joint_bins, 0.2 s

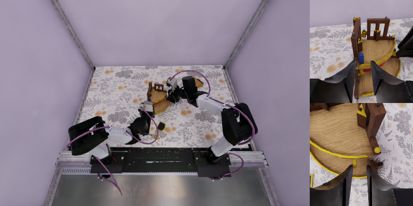R joints 23 96 57 1 -31 -21, 367 -61 116, 42 74 -52, 87 -49 0, 24. L joints -63 90 26 72 -56 8, 285 59 175, 99 -13 7, -12 -99 -3, 26. Camera -121 10 858, 51 2 -86, 1 -100 -2

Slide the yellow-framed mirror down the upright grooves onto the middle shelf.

124 119 127 115 129 128 77 126 110 132 87 136 131 208
